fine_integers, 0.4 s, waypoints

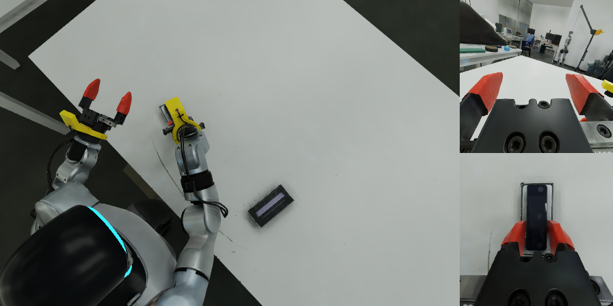R 264 186 38, 10 63 -77, 95 -28 -11, 27. L 199 304 161, 93 36 12, 32 -92 22, 87. Camera 204 -79 811, 13 13 -98, 71 -71 0
26375,18566,3820,-20905,-14991,-6538,2720,19854,30421,16097,-19231,-5854,-22717,8660

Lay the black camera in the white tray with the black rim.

25922,18597,3562,-20778,-15941,-8087,1516,19854,30420,16094,-19251,-5884,-22668,8660
